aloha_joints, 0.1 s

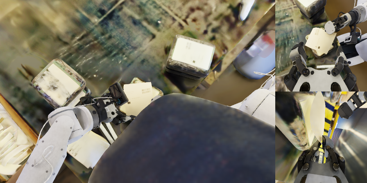R joints -100 -35 23 -117 -175 21 67, 249 -173 101, 98 13 -12, 10 13 99, 2. L joints 14 -60 2 -94 34 -40 -17, 305 -88 165, -25 -77 -58, -95 30 0, 100. Camera 175 -6 979, 16 -17 -97, -72 -69 0
[0.253, -1.050, 0.039, -1.644, 0.595, -0.692, -0.298, 0.83, -1.741, -0.608, 0.405, -2.035, -3.056, 0.370, 1.177, 0.02]

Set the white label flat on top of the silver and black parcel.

[0.253, -1.050, 0.039, -1.644, 0.595, -0.692, -0.298, 0.83, -1.718, -0.629, 0.376, -2.004, -3.060, 0.376, 1.203, 0.00]
